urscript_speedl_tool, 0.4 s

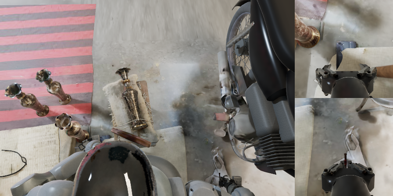R 473 1341 47, 0 94 35, 100 0 -1, 8. L -284 1422 244, -3 98 20, 98 0 18, 96. Camera 1472, 1 92 40, 100 -1 0

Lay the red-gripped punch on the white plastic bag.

speedl(in_tool([-0.096, 0.026, 0.094, -0.01, 0.02, 0.01]), a=5) # right
rq_move(255) # right
speedl(in_tool([0.002, 0.001, -0.002, 0.00, 0.00, 0.00]), a=5) # left
rq_move(0) # left
